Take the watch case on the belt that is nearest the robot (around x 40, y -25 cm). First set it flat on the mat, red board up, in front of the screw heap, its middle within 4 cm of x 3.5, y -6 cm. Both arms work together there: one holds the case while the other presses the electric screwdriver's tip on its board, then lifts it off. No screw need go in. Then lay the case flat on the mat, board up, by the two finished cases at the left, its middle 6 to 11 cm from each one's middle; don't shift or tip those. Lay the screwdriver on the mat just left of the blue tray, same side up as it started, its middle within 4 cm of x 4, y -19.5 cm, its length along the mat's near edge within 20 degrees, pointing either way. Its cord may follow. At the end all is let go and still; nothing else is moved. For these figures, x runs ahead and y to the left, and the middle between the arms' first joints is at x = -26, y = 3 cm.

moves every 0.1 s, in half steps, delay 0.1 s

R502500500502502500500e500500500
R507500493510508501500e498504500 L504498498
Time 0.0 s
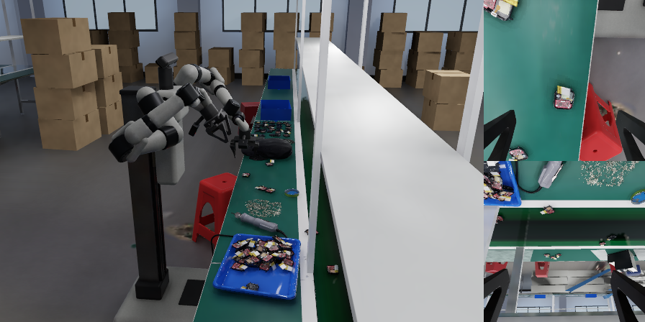C520 R490615628558582498508497600089e402614595 L505673736500600502400500508089e458584794

R515500486520514502500e500508500 L504496498
R524498481532522503500e502514500 L502496498
R532494475540528502500e502518502 L504498498
R541492468546532501500e502520502 L504498500
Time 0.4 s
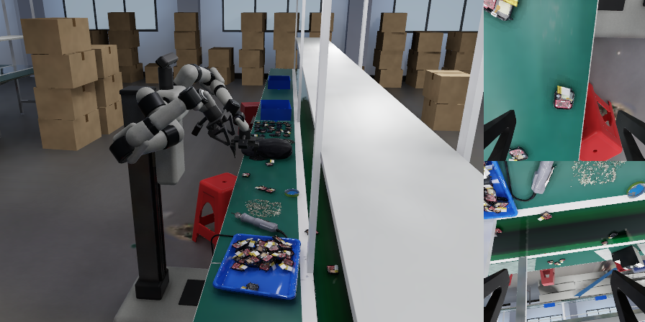C520 R494616627555584505518483597089e403615595 L505673736500600502400500508089e458584794

R548494461552538501500e504524502
R554496454559542502500e506528503
R559500448562544502500e510530503
R564504441564546502500e513532505
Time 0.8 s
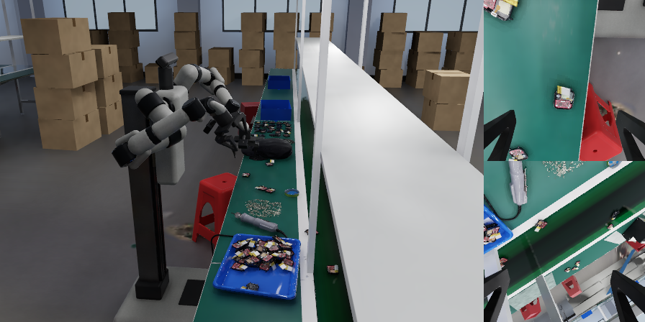C520 R504617620555581522543450575089e404619595 L505673736500600502400500508089e458584794

R568516437565548504500e517534504
R570526437565548508500e521534506
R570536439565548508500e525536508
R571546445561546510500e527536509
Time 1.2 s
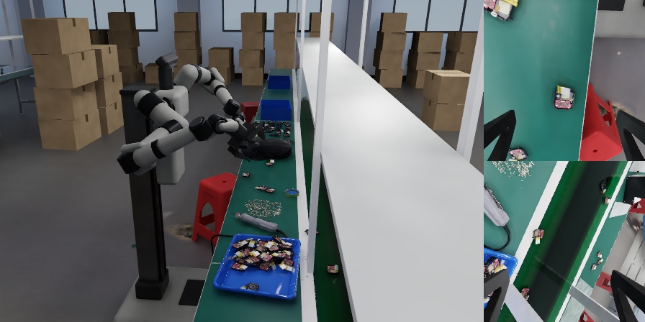C520 R520624607561569539567429520089e409626596 L505673736500600502400500508089e458584794

R570560453560544512500e531534511
R567570463554542515500e533532511
R560576476548540519500e533530513
R555580490544536520500e533528513
